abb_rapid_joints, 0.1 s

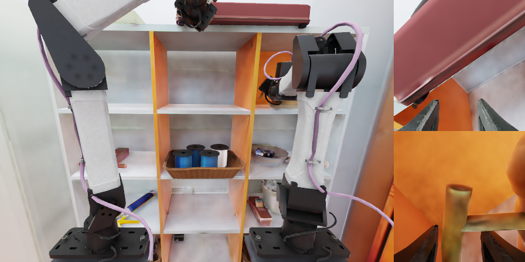R joints -15 90 68 26 -10 38, 497 -326 691, 99 -9 7, -3 -79 -61, 38. L joints -60 88 126 -45 -60 31, 290 15 890, 100 1 -6, -3 -80 -61, 33. Camera -299 13 676, 97 -1 -24, -1 -100 1
T_ROB_R: MoveAbsJ [-15.3,89.8,67.5,26.5,-10.3,38.1], vmax, fine, tool0;
T_ROB_R: g_MoveTo 37.5;
T_ROB_L: MoveAbsJ [-59.7,87.9,126.2,-45.0,-59.9,31.4], vmax, fine, tool0;
T_ROB_L: g_MoveTo 33.2;

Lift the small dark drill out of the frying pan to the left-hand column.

T_ROB_R: MoveAbsJ [-15.3,89.0,66.8,26.7,-10.5,37.7], vmax, fine, tool0;
T_ROB_R: g_MoveTo 38.7;
T_ROB_L: g_MoveTo 33.5;
